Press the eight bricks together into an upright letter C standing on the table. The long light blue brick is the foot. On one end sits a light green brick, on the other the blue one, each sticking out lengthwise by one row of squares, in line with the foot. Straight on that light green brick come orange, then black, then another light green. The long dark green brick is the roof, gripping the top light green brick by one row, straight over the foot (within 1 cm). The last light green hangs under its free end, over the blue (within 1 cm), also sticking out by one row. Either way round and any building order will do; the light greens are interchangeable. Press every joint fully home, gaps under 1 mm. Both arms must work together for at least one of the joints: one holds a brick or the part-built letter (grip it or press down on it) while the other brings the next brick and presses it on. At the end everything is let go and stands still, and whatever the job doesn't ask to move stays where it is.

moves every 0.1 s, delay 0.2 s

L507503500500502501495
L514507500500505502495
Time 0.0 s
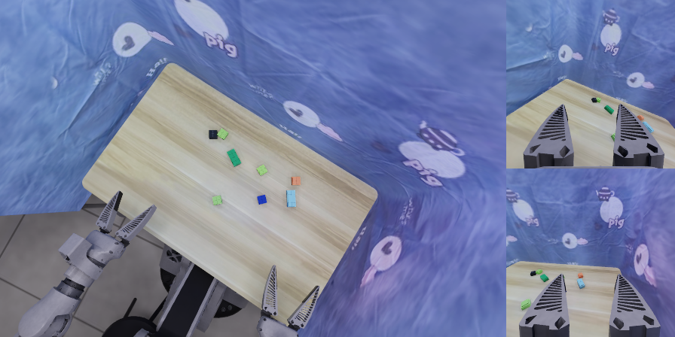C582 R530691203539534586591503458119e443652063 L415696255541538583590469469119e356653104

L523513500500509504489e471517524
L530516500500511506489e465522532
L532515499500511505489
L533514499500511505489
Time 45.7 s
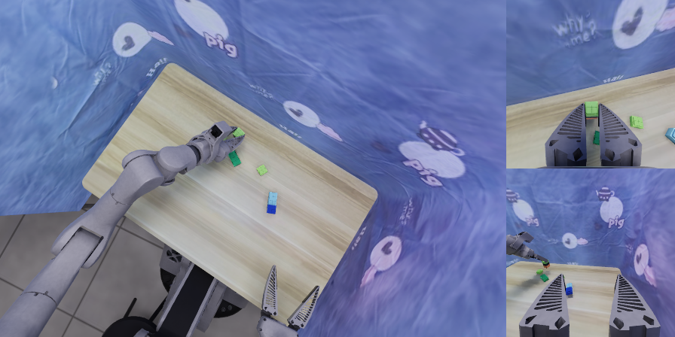C582 R530691203539534586591503458119e443652063 L485727315545577546571501429030e383668231

L480498515500492500500
L482496514500493499500
L488500506499495499500
L491500505499496499500
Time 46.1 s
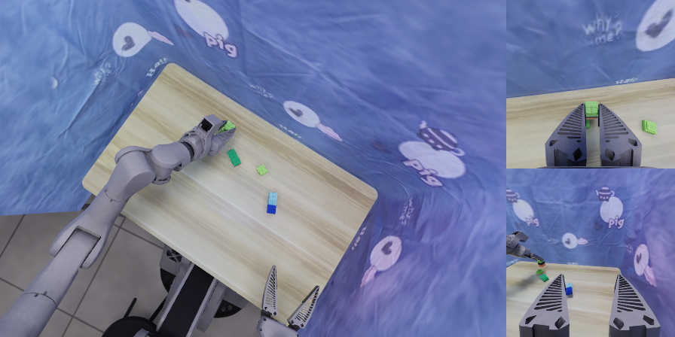C582 R530691203539534586591503458119e443652063 L478726320540577550577501437030e381669230

L493499504499497499500e494495504
L495500502e492492506
L496501505
L500502502
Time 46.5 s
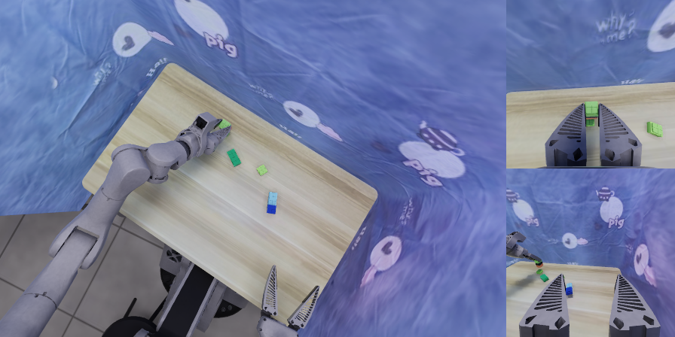C582 R530691203539534586591503458119e443652063 L474727321538577551580500440030e380669230

L502503500
L503503499e493491507
L502505499e491489508
L496501506
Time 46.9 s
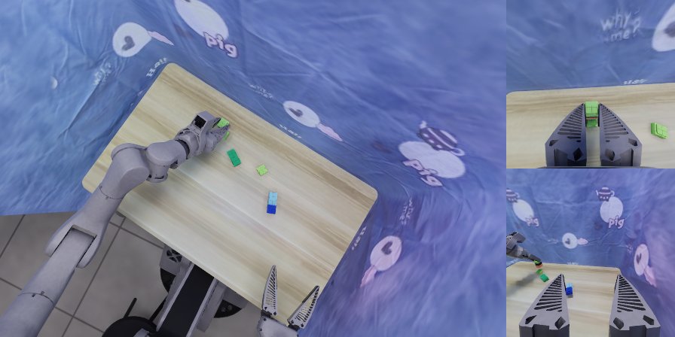C582 R530691203539534586591503458119e443652063 L475730320539577550580499439030e378667231

L499500504
L502500500
L503499500e499495503
L502498500e499495504
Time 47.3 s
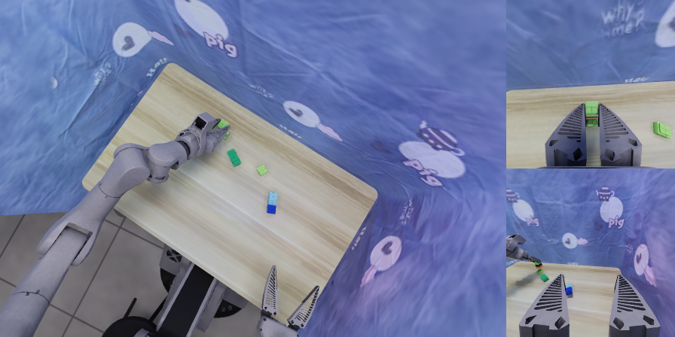C582 R530691203539534586591503458119e443652063 L474731322538577551580500440030e376665232

L500496502
L502497501
L503497500
L502497500
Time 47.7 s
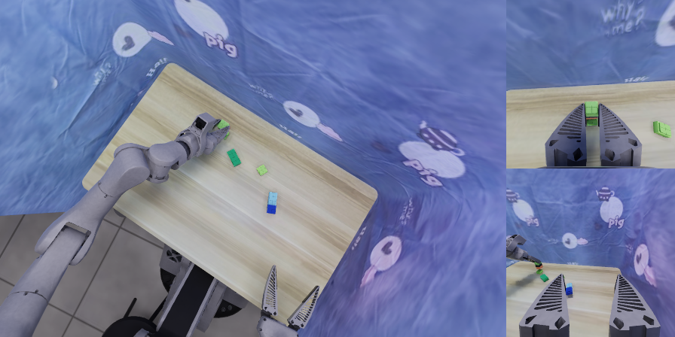C582 R530691203539534586591503458119e443652063 L474731322538577551580500440030e375665232

L501498500
hold
hold
hold
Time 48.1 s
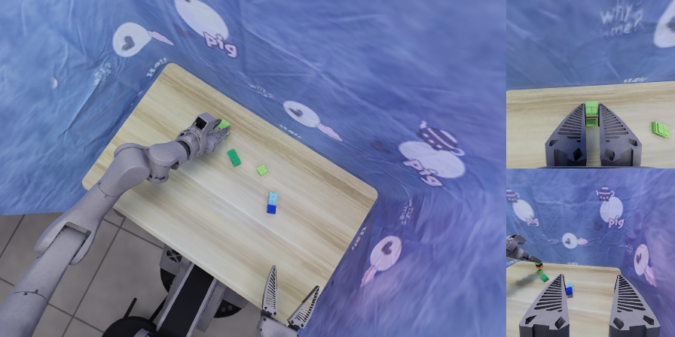C582 R530691203539534586591503458119e443652063 L474730321539577551580499440030e375665232

hold
L497501497
L494503493
L493507490
L494509490
L496509493e491495502
L497509495e492491505
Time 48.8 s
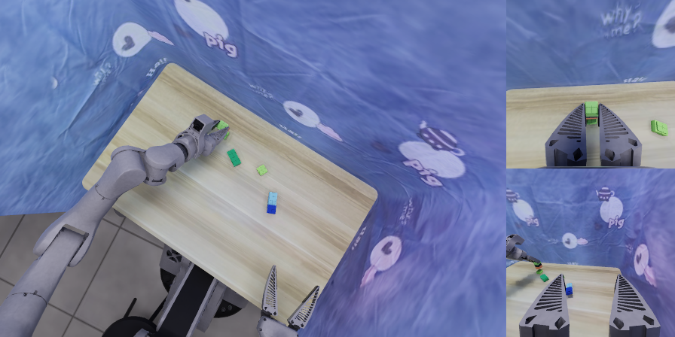C582 R530691203539534586591503458119e443652063 L473730320539576552580499440030e373666231

L495504503
L497503502
L499504499
L499505499
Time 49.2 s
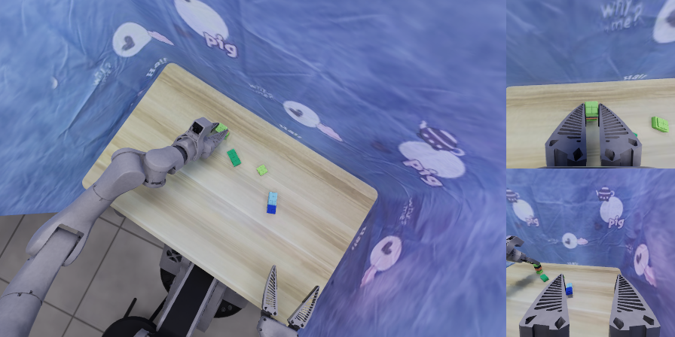C582 R530691203539534586591503458119e443652063 L472732319539576551580499440030e370664232

L500506498e497492505
L500506498e497491506
L496502504
L498504502
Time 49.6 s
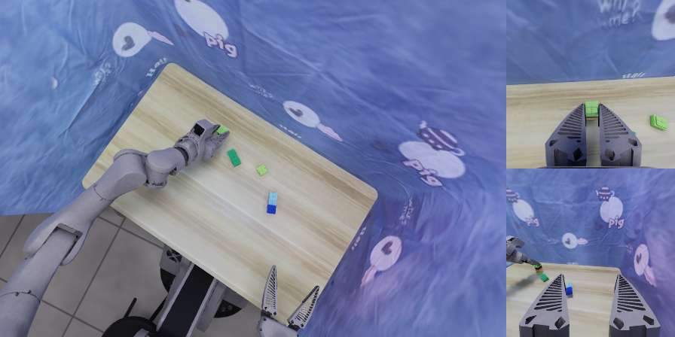C582 R530691203539534586591503458119e443652063 L472734318539577551580499440030e370663232

L500506500
L500505500
L498505499
L497506498
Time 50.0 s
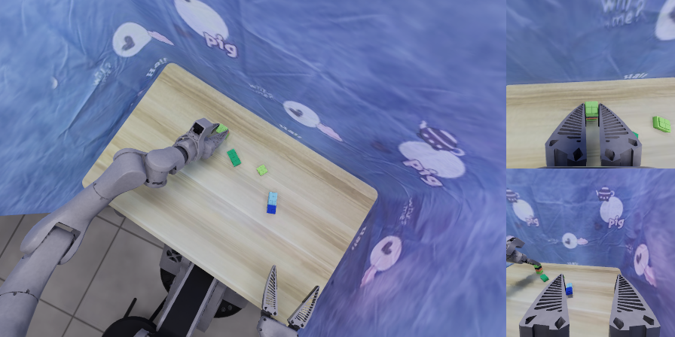C582 R530691203539534586591503458119e443652063 L472734319539577551580499440030e369662233

L497506497e497496502
L497507497e497496502
L497503499
L499503498
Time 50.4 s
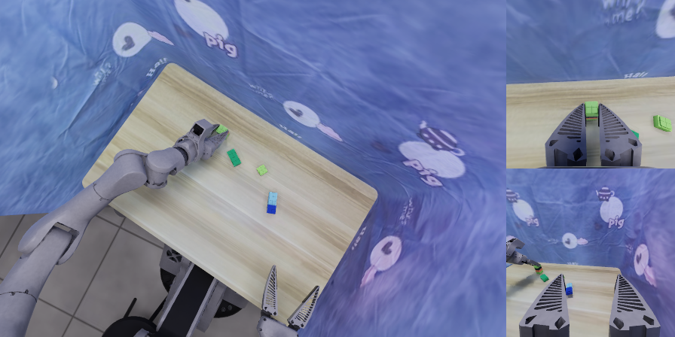C582 R530691203539534586591503458119e443652063 L472735318539576551580499440030e368662233

L500503498
L501501499
hold
hold
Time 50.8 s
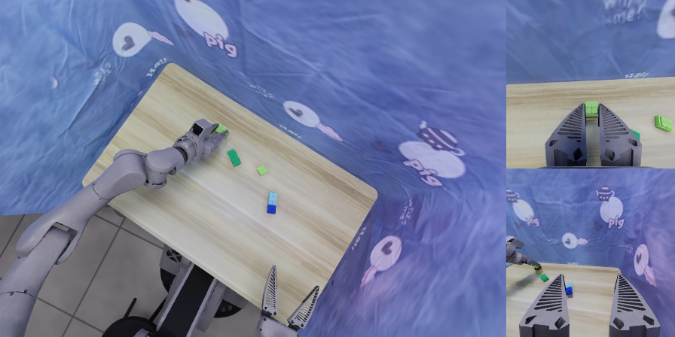C582 R530691203539534586591503458119e443652063 L472735319539576551580499440030e368661233

L500503498
L499503498
L499502499
hold
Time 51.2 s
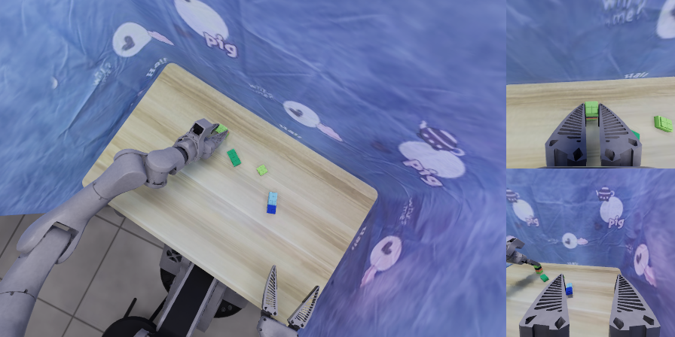C582 R530691203539534586591503458119e443652063 L472735319539577551580499440030e368661234

hold
L500497500
L500493500
L501483499
L503474500
L513477489500506500500
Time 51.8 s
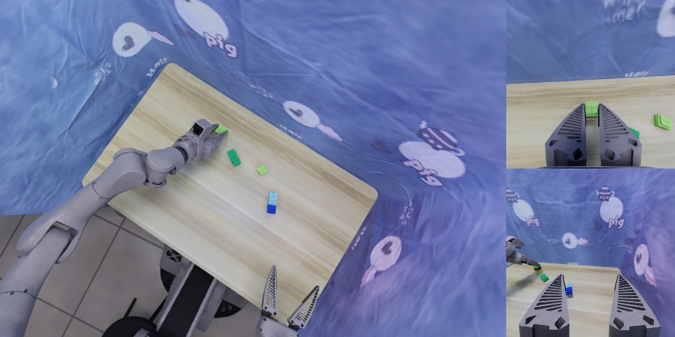C582 R530691203539534586591503458119e443652063 L471733318538577551580500440030e369660234

L522483479500512500500
L526489474501515499500e494483509
L524492475501515499500e494481510
L520489483501511499500
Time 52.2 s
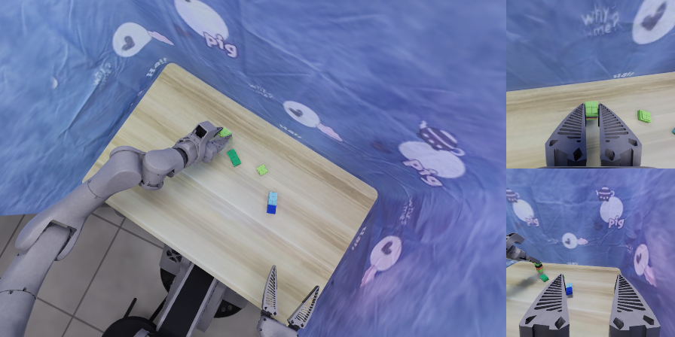C582 R530691203539534586591503458119e443652063 L479728309545578544571499429030e369657236

L521489484502511499500
L523493478502514500500
L520494480501513500500
L521492482501512499500e503482510
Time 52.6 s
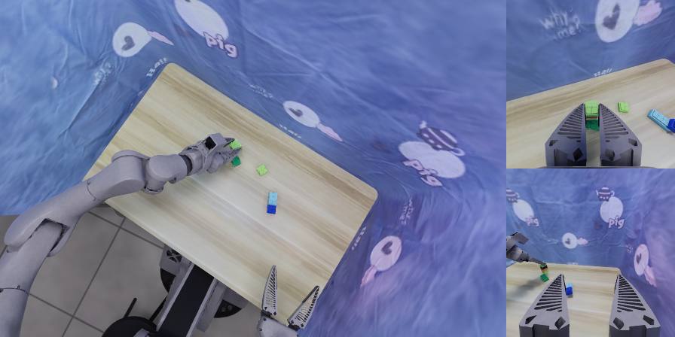C582 R530691203539534586591503458119e443652063 L488727299553578535556499417030e368652239

L523492480502513499500e505481510
L522487485502512499500
L523488484502512499500
L525491479502514499500
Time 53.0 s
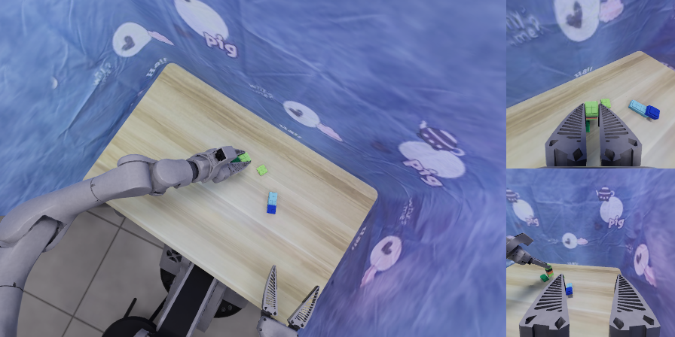C582 R530691203539534586591503458119e443652063 L496726289558578524540499408030e370646242

L524492481502513499500
L525490482501512498500
L526490479501513498500
L524491481501512499500
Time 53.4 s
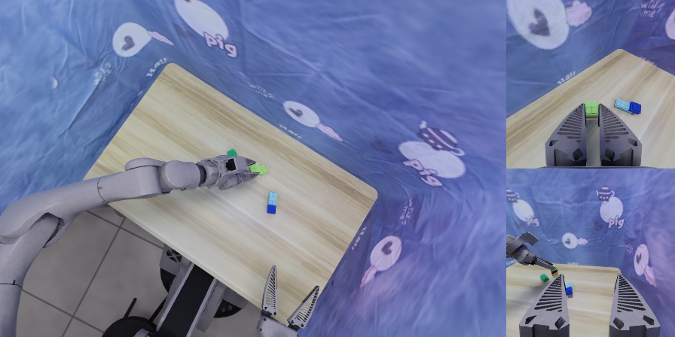C582 R530691203539534586591503458119e443652063 L504725279561578513522499402030e375642245

L525491481502513499500
L527491478502514499500
L525490480501513498500
L523490484501511498500
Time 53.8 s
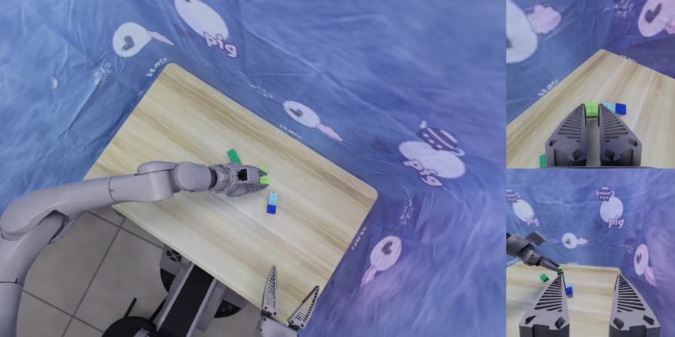C582 R530691203539534586591503458119e443652063 L513725268562578501503499400030e381638247

L520492486501510499500
L518493487501508499500
L515493490501507499500
L512495491501506499500
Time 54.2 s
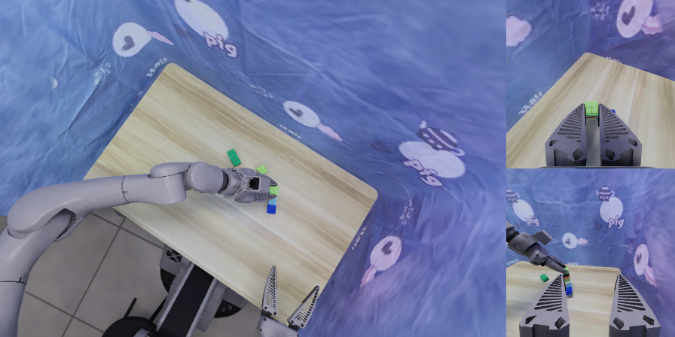C582 R530691203539534586591503458119e443652063 L520723261562578492489499401030e388635248

L510495495501504499500
L506500498
L504503500
L502504501
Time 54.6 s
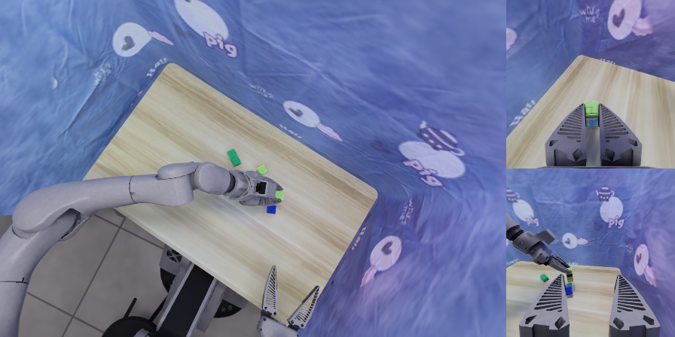C582 R530691203539534586591503458119e443652063 L523722258562578489484499401030e391633248

L502504500
L501505499
L501506499
L501506500
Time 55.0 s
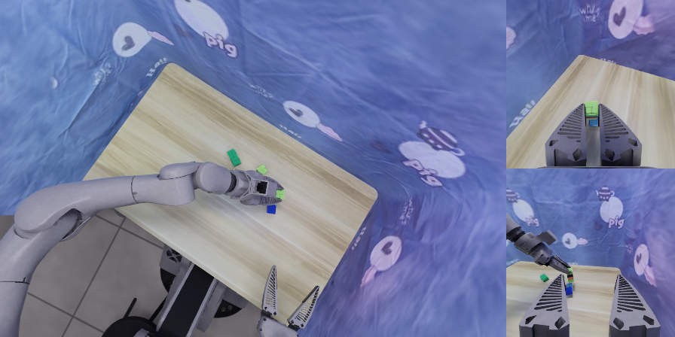C582 R530691203539534586591503458119e443652063 L523724259562578489484499401030e392634248

L501503499
L501501499
hold
hold
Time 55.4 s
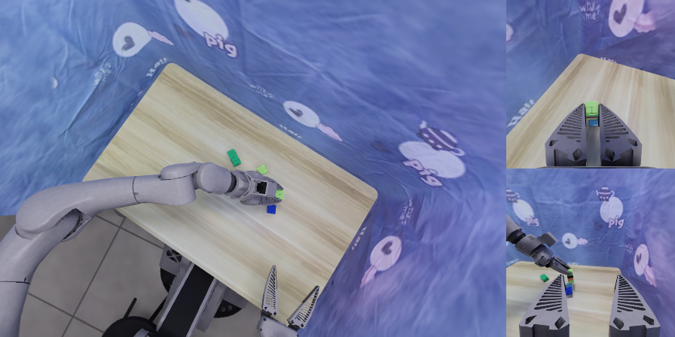C582 R530691203539534586591503458119e443652063 L523725259562578489484499401030e392635248

hold
hold
hold
hold
L496501503
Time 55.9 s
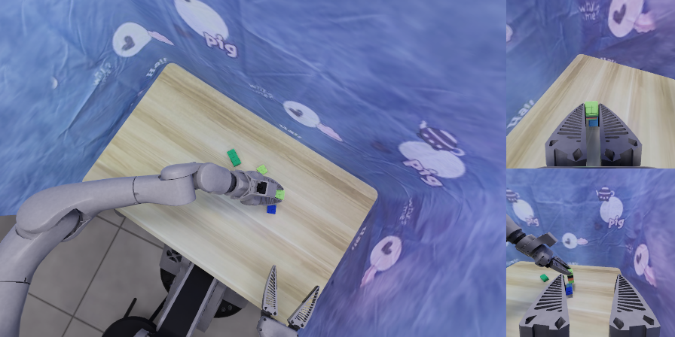C582 R530691203539534586591503458119e443652063 L523725259562577489484499401030e392635248

L492502506
L490504507
L492505506
L495505504
L497505502
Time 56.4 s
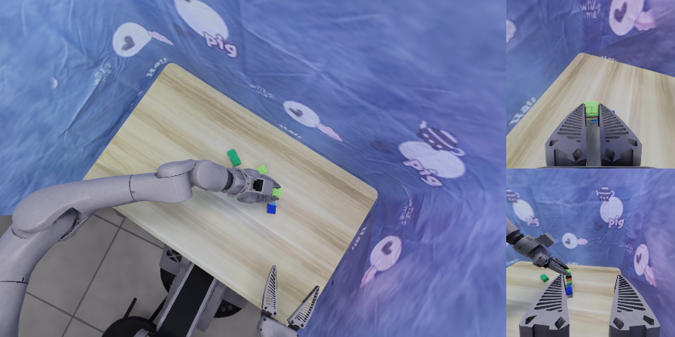C582 R530691203539534586591503458119e443652063 L520727261562577489483499401030e390635248

L498504501
L499503501
L499502502
L499503502
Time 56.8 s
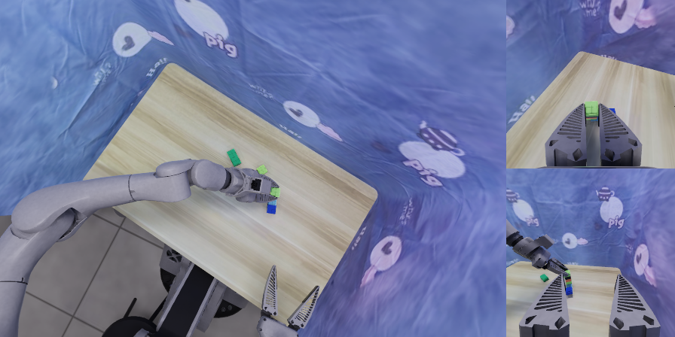C582 R530691203539534586591503458119e443652063 L520728261563577489483499401030e389635248

L500503501
L500503501
L500503501
L500503501
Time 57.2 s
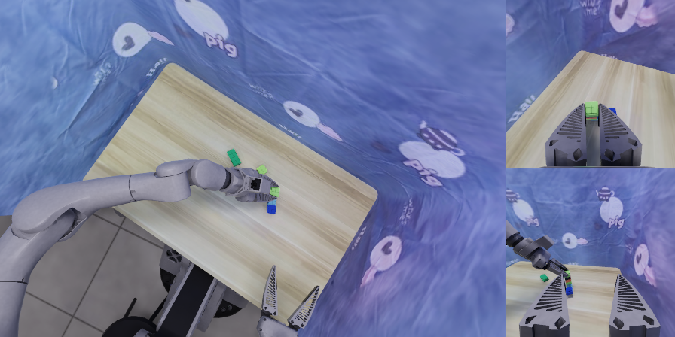C582 R530691203539534586591503458119e443652063 L520729261562577489483499401030e389636248

L501503501
L501503501
L499504501
L496505502
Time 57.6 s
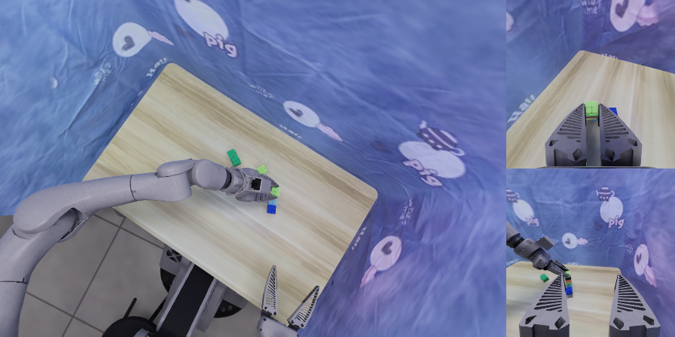C582 R530691203539534586591503458119e443652063 L520730261563577489483499401030e390636248

L496505502
L496505502
L496504502
L496504502
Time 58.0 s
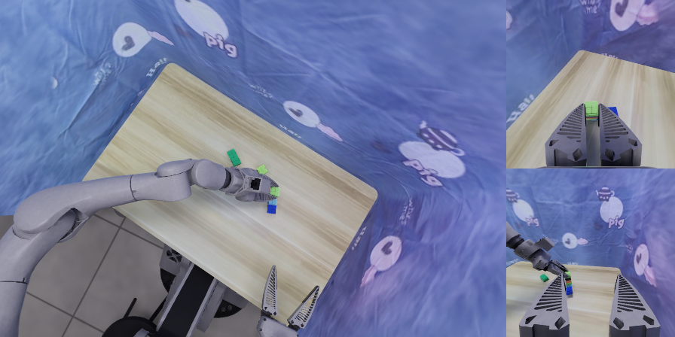C582 R530691203539534586591503458119e443652063 L520731261563577489483500401030e389636248

L498502501
L500500501
hold
L499501502
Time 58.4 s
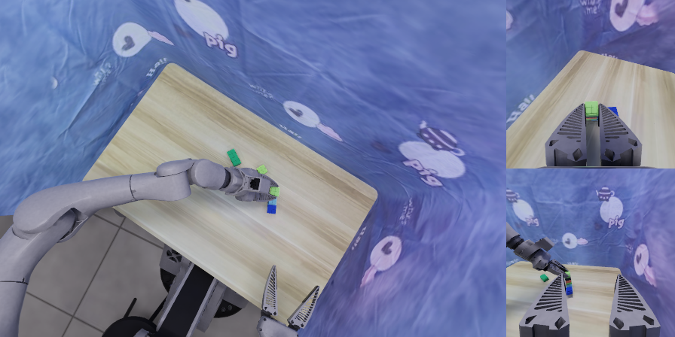C582 R530691203539534586591503458119e443652063 L520731261563577489483499401030e389637248

L499501502
L498501502
L498501502
L498501502
L498501502
L498501502
L499501501
L499501501
L499501502
L499501502
L498501502
L499500501
L500498501
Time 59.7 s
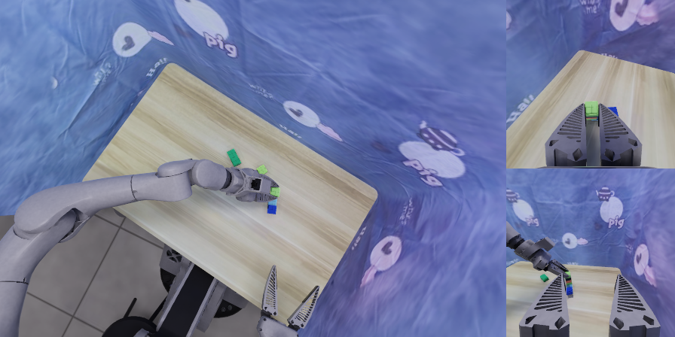C582 R530691203539534586591503458119e443652063 L520731261563577489483499401030e390636248

L500498501501500500516
L500499500500500500516
L501498500500500499511
L502498499
L502498499
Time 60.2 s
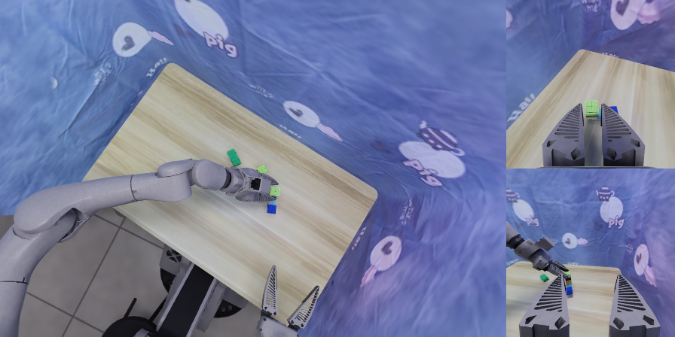C582 R530691203539534586591503458119e443652063 L519731262562578489484500401045e390636248

L502498498
L502498499
L499495500
L496493501
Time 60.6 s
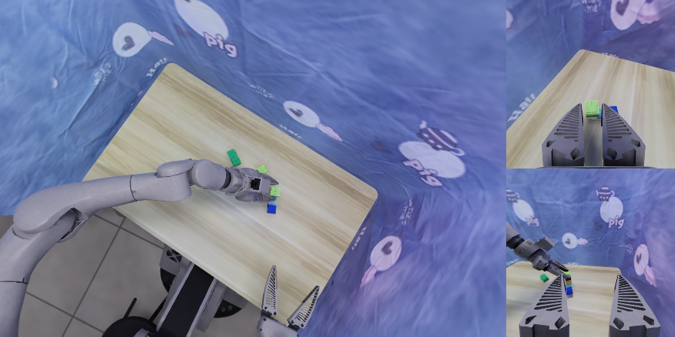C582 R530691203539534586591503458119e443652063 L519731262563577489483500401045e389636248

L490486501
L485480502
L478486511500496501509
L472495517500491501509
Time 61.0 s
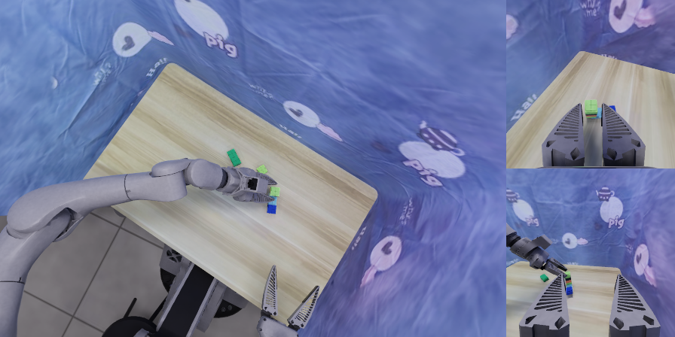C582 R530691203539534586591503458119e443652063 L516726262563577489483500401045e385635248

L469506520500488501514
L468516518499487501510
L469519518499487501505e475518490
L469519517499487501510e476519489
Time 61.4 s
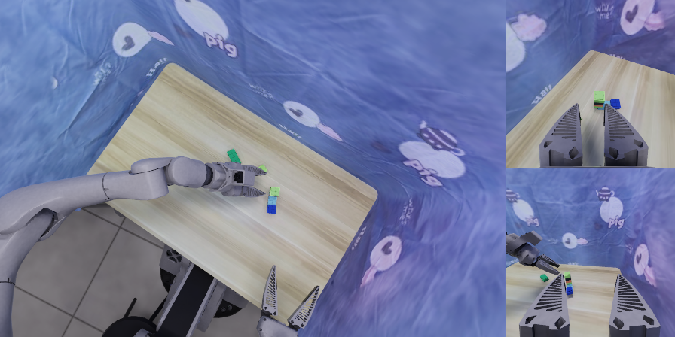C582 R530691203539534586591503458119e443652063 L506725271564577500499501400062e375636247

L468522514498487502510
L469521514498487502505
L470518516499487501510
L470518516499487501510
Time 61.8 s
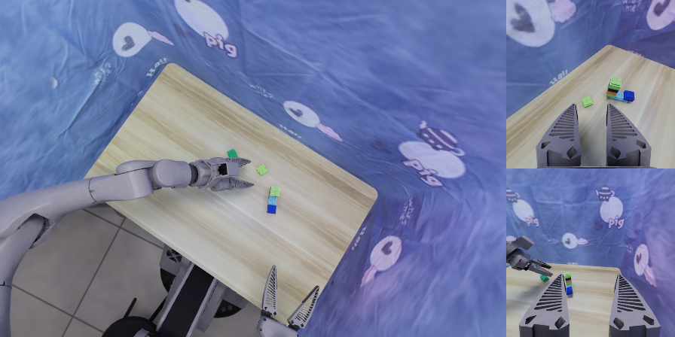C582 R530691203539534586591503458119e443652063 L495730279563577512518501402071e366642243

L472518514498489501505
L482512507499493501500
L486509508499494500500e492510493
L487508507499494500500
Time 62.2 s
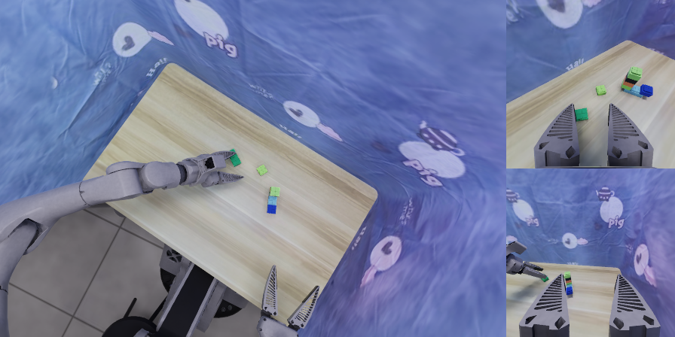C582 R530691203539534586591503458119e443652063 L485736286559578521533500406079e360645239

L485513505499494501500
L488509504499495501500
L491506504499496500500
L493505503500497500500
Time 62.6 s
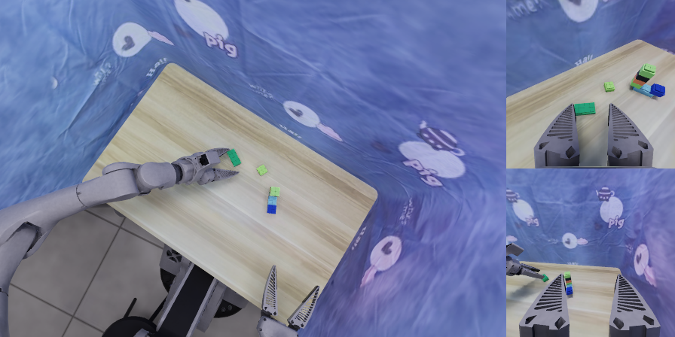C582 R530691203539534586591503458119e443652063 L480738290558578525540500409079e358648237

L494504503
L496503502499498500500
L496502502499497500500
L495503503
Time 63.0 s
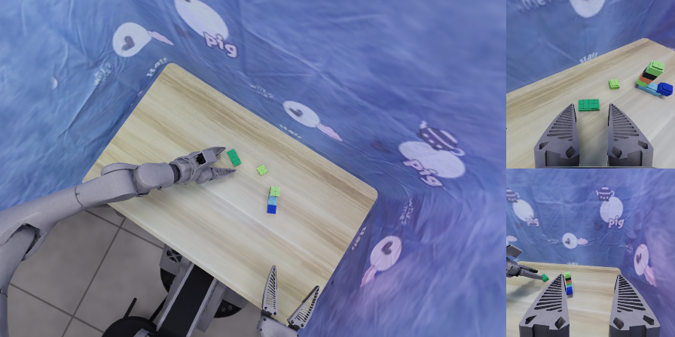C582 R530691203539534586591503458119e443652063 L478739291557578527543500410079e357648236

L495504501500498500500
L497503501
L499501499
hold
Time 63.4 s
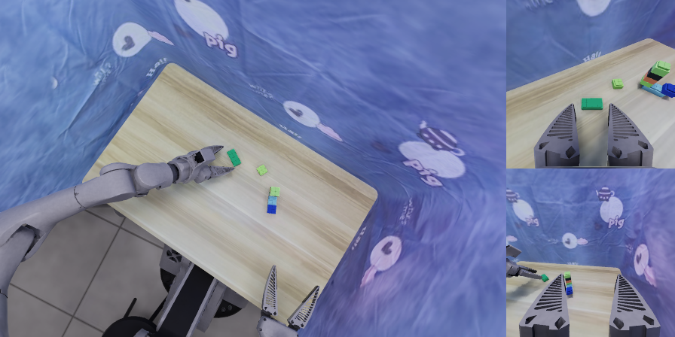C582 R530691203539534586591503458119e443652063 L476740292556578529546500411079e356649236

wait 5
L506508502
L510514504
L510515505
L507507505
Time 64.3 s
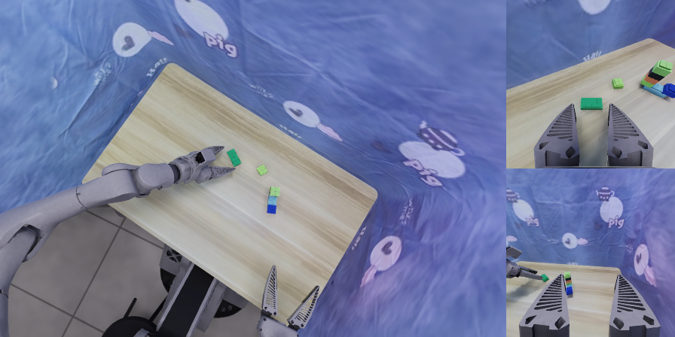C582 R530691203539534586591503458119e443652063 L478743292556578529547500411079e357650236

L506505505
L506506505
L505506505
L504505504
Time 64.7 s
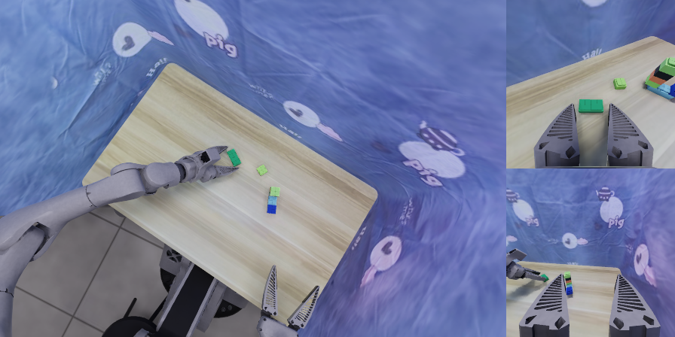C582 R530691203539534586591503458119e443652063 L481746294556578529547499412079e361652237

L504505504
L504505503
L503504503
L502502502500501500495
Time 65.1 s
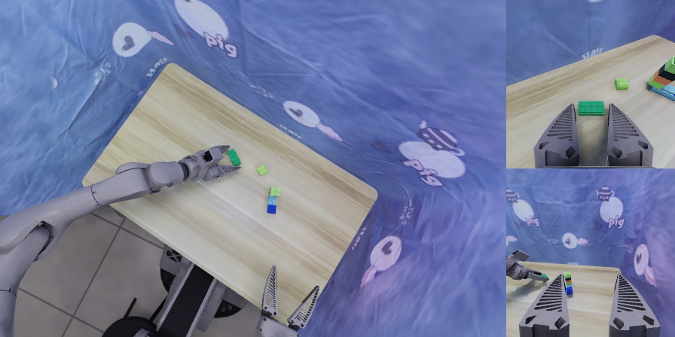C582 R530691203539534586591503458119e443652063 L482748295556578529547499412079e363653237

L501500502500501500495
L500500503501500501489
L499500502501500501489
L499501502501500501489
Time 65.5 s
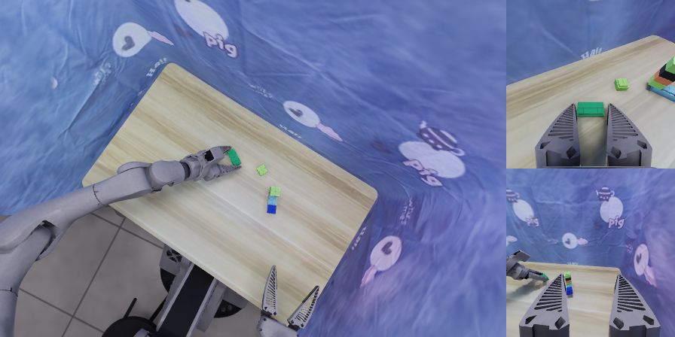C582 R530691203539534586591503458119e443652063 L483749295556577528546499411070e364653237

L498501501500500501489
L499500501500500500489
L499500501500500500489
L500501500500500500495
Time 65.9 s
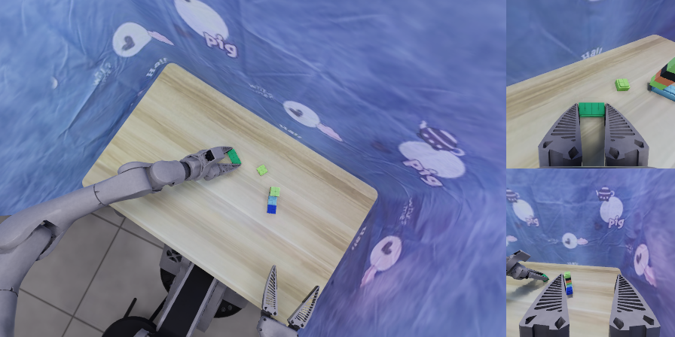C582 R530691203539534586591503458119e443652063 L483749295556578529546500411061e364653237

L500500500500500500495
L499502500500500500495
L499503500500500500505
L499503499
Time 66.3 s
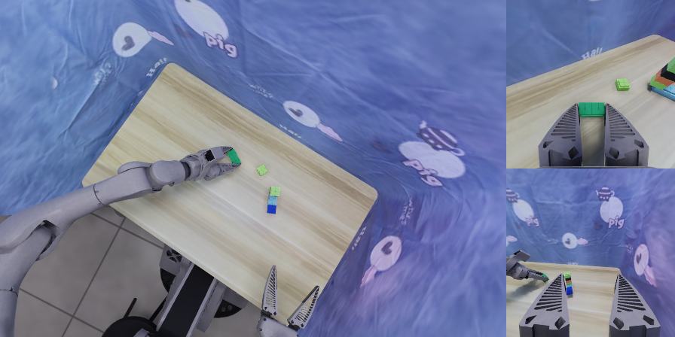C582 R530691203539534586591503458119e443652063 L483749295556578529546500411061e364653237

L499503499
L499503499
L498503498
L498503498
L499503498
L499502498
L498502498
L498502498
L499502499
L499503499
L499503499
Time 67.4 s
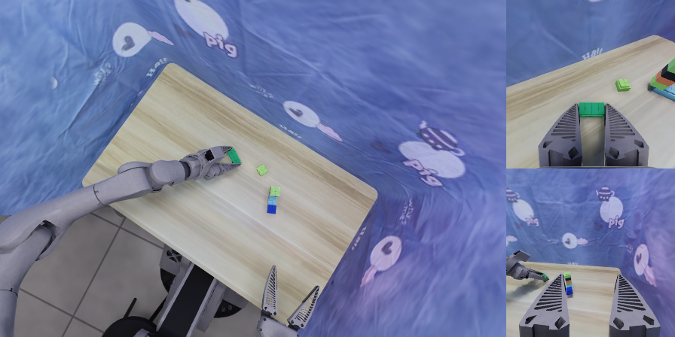C582 R530691203539534586591503458119e444653063 L483749296556577529546500411061e364653237

L499502499
R499505504499499500495 L498498499
R497510508498498500495 L498495499
R494520515496496501489 L499486499
R492526520495495501489 L502477499
R495517516497497500489 L504480501
R495517517497497500489 L514484499
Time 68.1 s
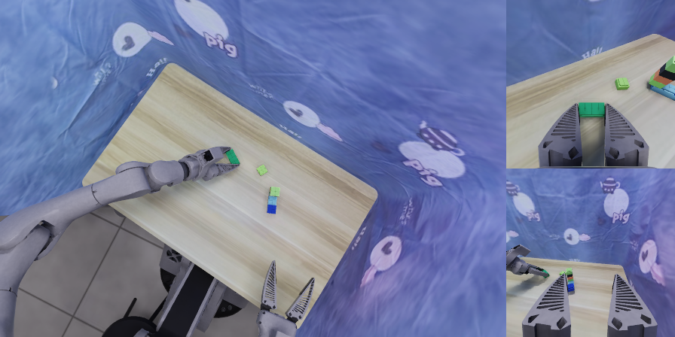C582 R528699207535539585592502462103e448660065 L482745295555578529546500411061e364652238

R494525520496495501489 L523483497500499499500
R495523519496495501489 L525482496
R495521518496496500489 L529486496500499499500
R493523520496495500489 L535488495500498499500
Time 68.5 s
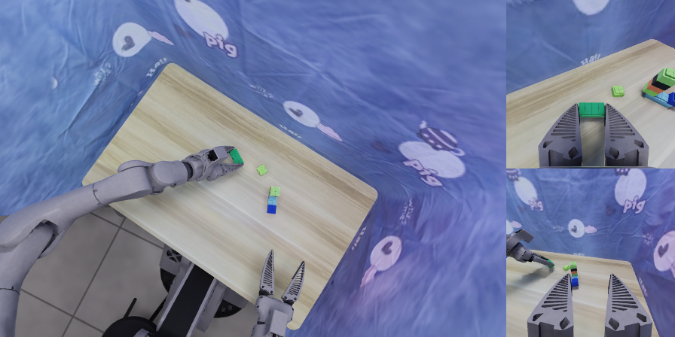C582 R525707214529544585594501467084e454670071 L487741294555578529547500412061e367652239

R494524520496495500489 L540488493
R493523521496495501489 L541488492500498499500
R493524521496495501489 L540488492e535507500
R494524521496496500489 L541488490499499499500
